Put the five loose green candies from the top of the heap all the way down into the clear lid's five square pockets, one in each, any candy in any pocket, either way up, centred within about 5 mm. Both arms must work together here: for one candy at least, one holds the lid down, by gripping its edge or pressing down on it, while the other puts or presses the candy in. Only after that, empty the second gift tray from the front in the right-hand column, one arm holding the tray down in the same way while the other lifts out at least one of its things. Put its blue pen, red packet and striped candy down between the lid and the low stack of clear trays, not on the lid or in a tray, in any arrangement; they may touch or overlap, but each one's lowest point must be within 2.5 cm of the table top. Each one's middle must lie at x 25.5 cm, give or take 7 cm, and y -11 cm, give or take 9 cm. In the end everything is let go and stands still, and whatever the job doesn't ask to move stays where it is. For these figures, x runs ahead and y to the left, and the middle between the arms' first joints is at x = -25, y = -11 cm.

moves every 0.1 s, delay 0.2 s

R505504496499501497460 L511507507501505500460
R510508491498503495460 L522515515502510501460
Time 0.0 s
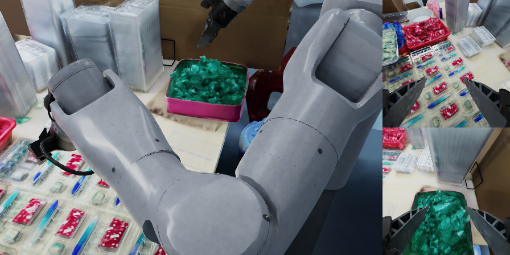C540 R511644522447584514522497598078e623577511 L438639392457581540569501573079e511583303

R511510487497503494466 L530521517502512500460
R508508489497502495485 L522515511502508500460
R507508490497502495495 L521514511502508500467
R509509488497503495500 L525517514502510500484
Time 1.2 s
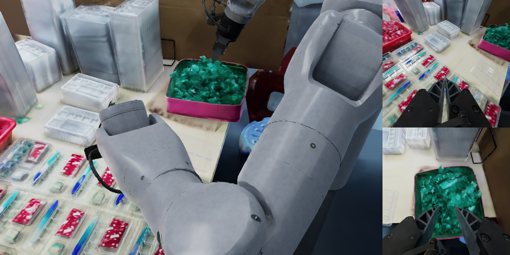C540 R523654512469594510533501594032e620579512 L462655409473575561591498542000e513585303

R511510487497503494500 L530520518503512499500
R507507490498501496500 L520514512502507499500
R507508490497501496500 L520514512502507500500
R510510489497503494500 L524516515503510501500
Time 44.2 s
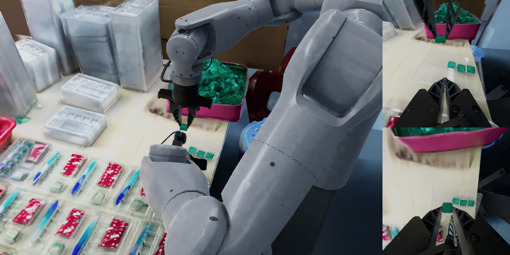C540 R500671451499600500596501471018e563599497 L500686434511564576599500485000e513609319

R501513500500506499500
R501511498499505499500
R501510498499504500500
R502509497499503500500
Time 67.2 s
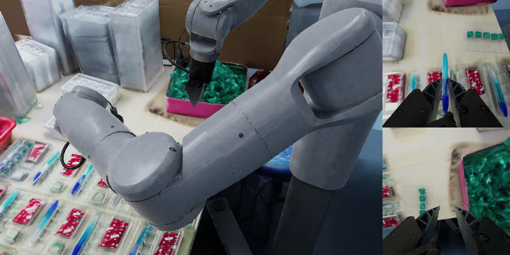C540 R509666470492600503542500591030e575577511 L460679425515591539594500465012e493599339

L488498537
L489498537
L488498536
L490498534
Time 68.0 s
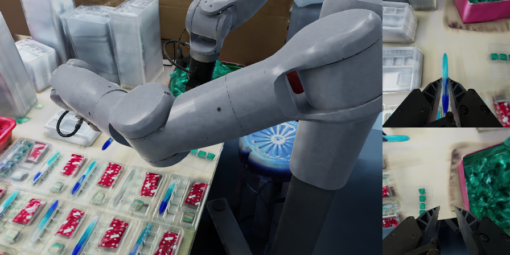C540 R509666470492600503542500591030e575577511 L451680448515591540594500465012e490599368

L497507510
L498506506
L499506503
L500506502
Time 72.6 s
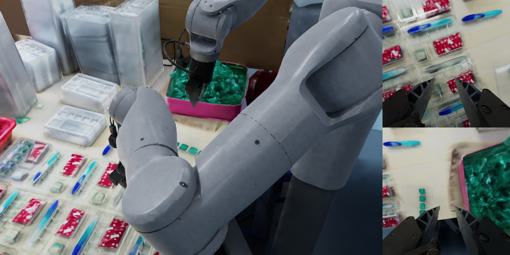C540 R509666470492600503542500591030e575577511 L471681405484598513556498583043e499597324

L503499495500495500500
L504499493499494499500
L504499493499494499500
L503499495500495500500
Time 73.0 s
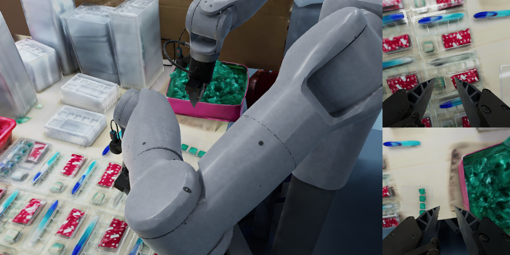C540 R509666470492600503542500591030e575577511 L472681401484598510547499588043e500597321

L503499495500496500500
L503499495499496499500
L503499495499495499500
L502498497500496500500
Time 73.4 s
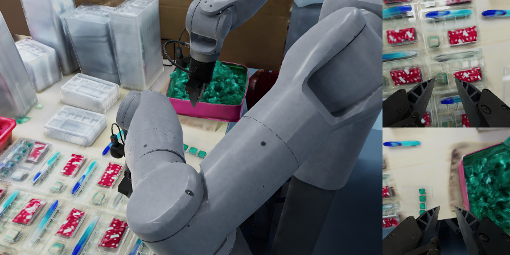C540 R509666470492600503542500591030e575577511 L474681398484598507541500591043e501597320

L501499499
hold
hold
hold
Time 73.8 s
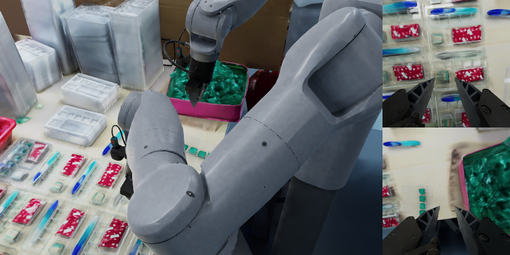C540 R509666470492600503542500591030e575577511 L474681397484598506537500593043e502596320

L499505500501501500493
L499509499501503500493
L499511496
L499510496499502500500
L500507497
L501507500
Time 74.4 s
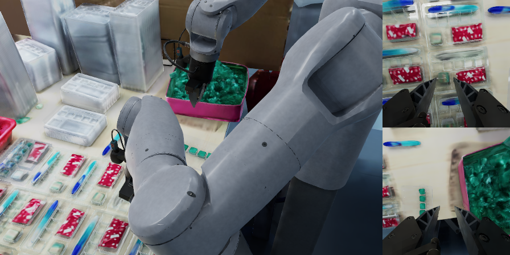C540 R509666470492600503542500591030e575577511 L474684397483598507539500592036e502597319

L501507501
L501508501
L502508501
L502506501
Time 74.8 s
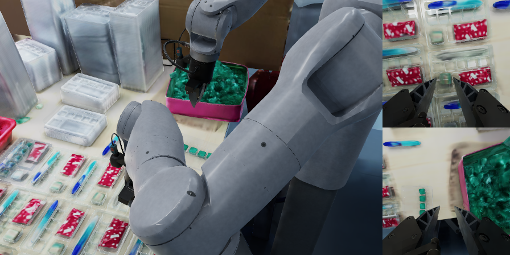C540 R509666470492600503542500591030e575577511 L473686396483598507540500592036e502597320

L502503501
hold
hold
hold
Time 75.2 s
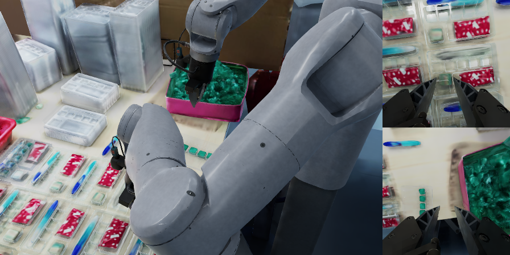C540 R509666470492600503542500591030e575577511 L473688396483598507540500592036e502598320

L501501501500500499480
L500501501500500499480
L500500500500500500489
L500500500500500500492
L500500500500500500492
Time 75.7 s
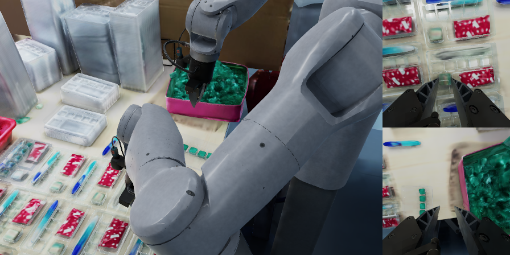C540 R509666470492600503542500591030e575577511 L474688396484598507540500592025e502598320

L500500500500500500492
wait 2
L500486501
L500472502
L493474517
L489485530
L492492535
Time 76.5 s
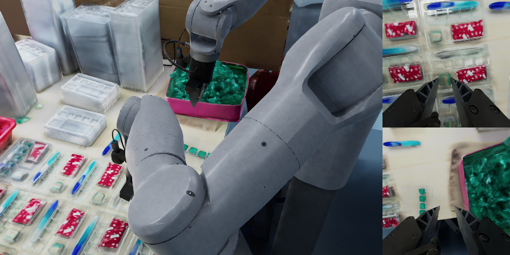C540 R509666470492600503542500591030e575577511 L474682397485599506540500592025e501597321

L491495535
L490497536
L490498538
L494499525
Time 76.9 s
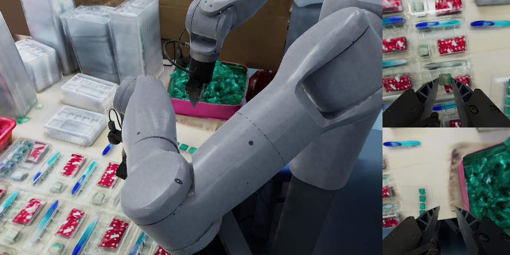C540 R509666470492600503542500591030e575577511 L471679410484599507540500592025e497601330

L495500524e491497523
L493500529e489496529
L490498538
L493499525
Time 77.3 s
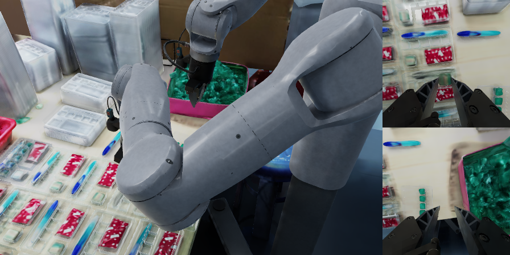C540 R509666470492600503542500591030e575577511 L469680419484599507540500592025e495602340

L494500524
L492500529
L492498535e495494536
L495499524e495492524
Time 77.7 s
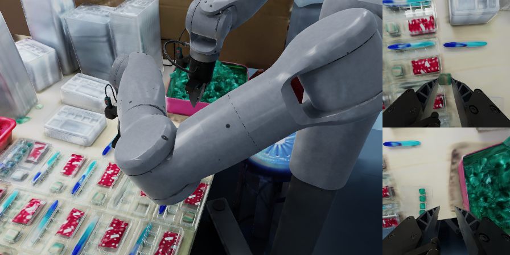C540 R509666470492600503542500591030e575577511 L465680433484598507540500592025e492603352

L494504518
L495509516
L496510515
L497507512
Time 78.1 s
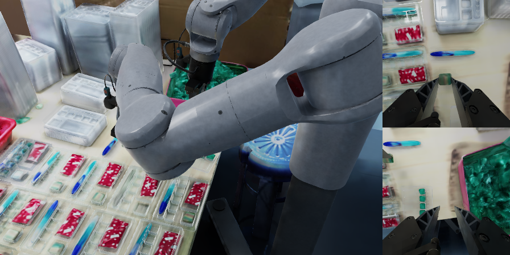C540 R509666470492600503542500591030e575577511 L463681442484598507540500592025e491601363

L498508506
L499508502
L500508499
L501507500
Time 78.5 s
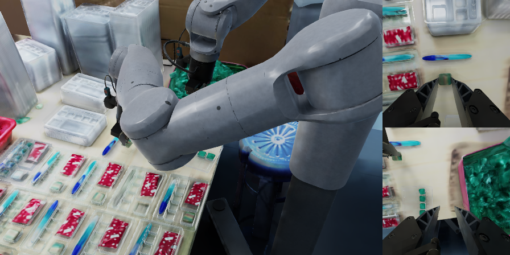C540 R509666470492600503542500591030e575577511 L462683446484598507540500592025e492602368

L500507500
L500507500
L500507499
L500505500
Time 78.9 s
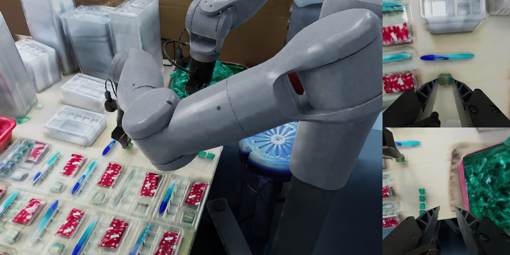C540 R509666470492600503542500591030e575577511 L462687446484598507540500592025e493603369

L500502500
hold
hold
hold
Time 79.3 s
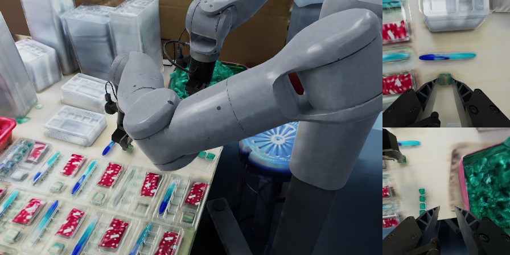C540 R509666470492600503542500591030e575577511 L462688446484598507540500592025e493603369

R500500500500500500540 L500500500500500500514
R500500500500500500540 L500500500500500500510
R500500500500500500528 L500500500500500500506
R500500500500500500509
hold
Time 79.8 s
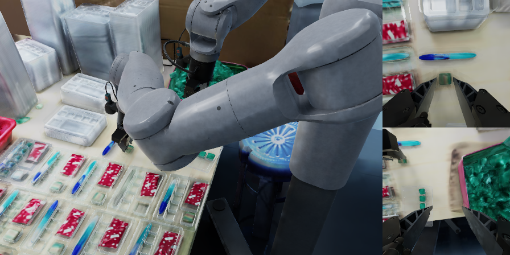C540 R509666470492600503542500591066e575577511 L462688446484598507540500592035e493603369

hold
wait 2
L500486498
L500472497
L497475492504507502500
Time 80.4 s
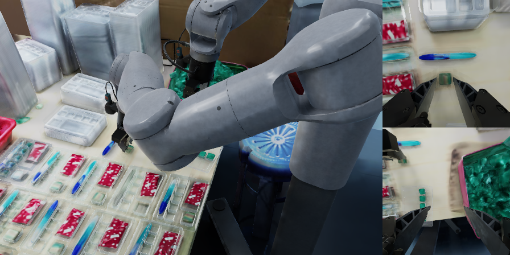C540 R509666470492600503542500591071e575577511 L462688446484599507540500592035e493603368

L497486487507514503500
L498497477507516503500
L500501474507516503500
L500503472506516504500
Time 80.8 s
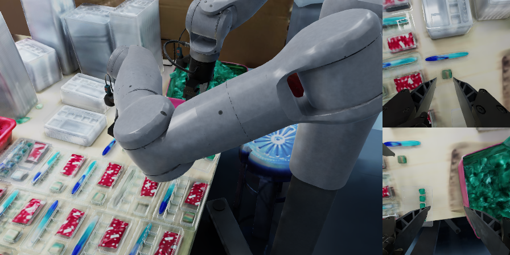C540 R509666470492600503542500591071e575577511 L462680443483597516552495585035e491600359

L500503473506516504500
L501503474507517503500
L500503473506516503500
L500503472506516503500e503481467
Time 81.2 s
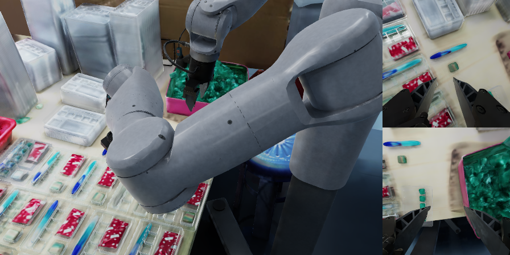C540 R509666470492600503542500591071e575577511 L462680435483594531572491569035e491597343

L500503473507516503500e503480470
L497502472506516504500
L498501473506516503500
R493501486501498501500 L499501477506514503500
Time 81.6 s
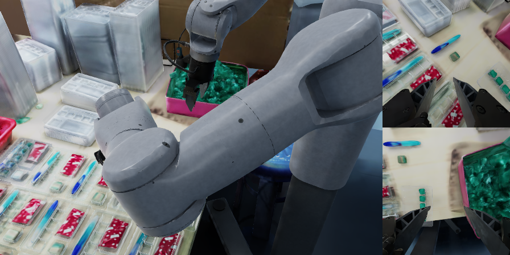C540 R509666470492600503542500591071e575577511 L463681426488589544587488547035e493591330

R486502473501496502500 L497502479505511503500
R483502465501495503500 L498502481504510502500
R483502465501495503500 L497501481504510502500
R483503464500494503500 L497501481504510503500
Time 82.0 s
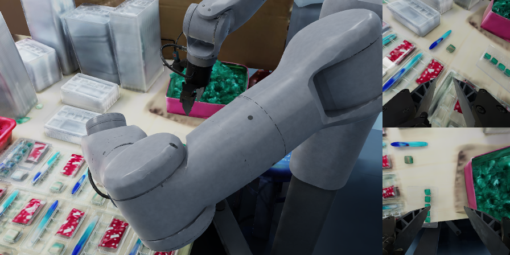C540 R505666464490599504539500592071e570578509 L463681418495584554596489527035e495587323

R483503465501494503500 L497502481504510503500
R483504465501495503500e472503481 L498502482505511502500
R483504464501495503500e472503479 L497501481505511502500
R483504466501494503500 L497501481504510503500
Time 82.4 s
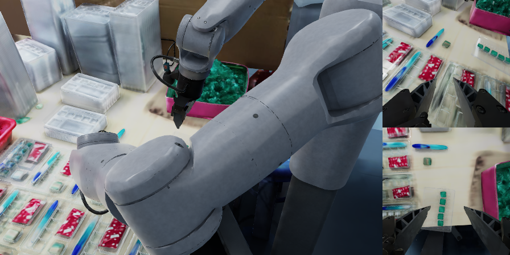C540 R499667453486599505534500594071e562580504 L463681413500581559599491512035e496585320

R483507466501495502500 L497501482504510503500
R484511466500496502500 L498502482504510502500
R485511465500495502500 L498502481504510502500
R486513466501495502500 L499502481504510502500
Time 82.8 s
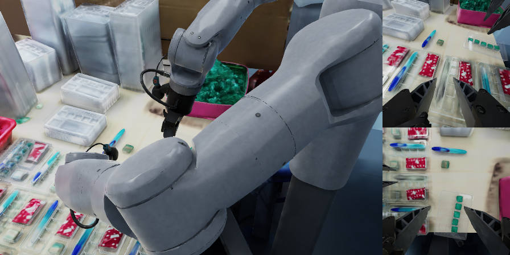C540 R491669439481598505527501596071e551583495 L463681406509575565600495493035e497584318

R485515466501496502500 L498502481504510502500
R487515469500497502500 L498503483504510502500
R492510479 L498503489502506502500
R495508483500498501500 L500502496
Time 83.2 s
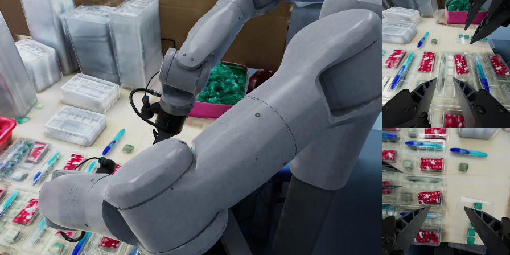C540 R485674427478597505522500598071e544587485 L463681400517571568597499477035e497585318

R493507484501498501500
R494507484501498500500
R495506486500498500500
R496506489
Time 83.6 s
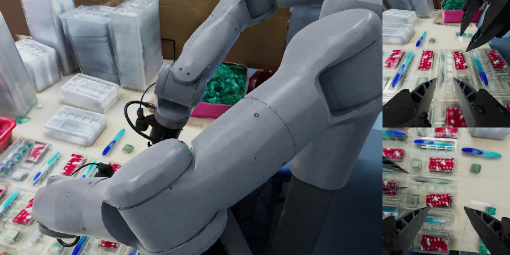C540 R482677420476597505520500598071e541589479 L463682398518571568597500474035e497585318

R497505491500499501500
R498503493
R499503493
R498503494500499500500
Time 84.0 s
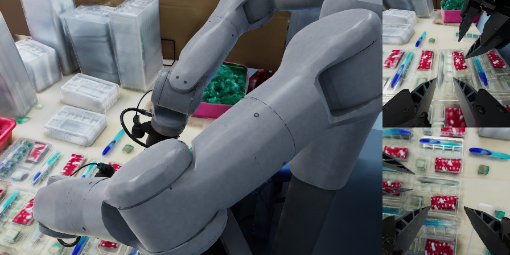C540 R480679416475597504518500598071e539590475 L463682398519571568596500474035e497585318

R498503494
R498503494500499501500
R499502496
R500501498
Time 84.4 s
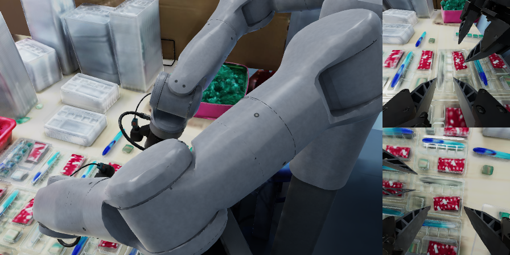C540 R480680414475597504518500598071e538591473 L463682398519571568596500474035e497585318

hold
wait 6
R500507501501498500493 L499504501500500500465
R499512502501497499493 L499507501500500500465
R501511502 L499507502500500500479
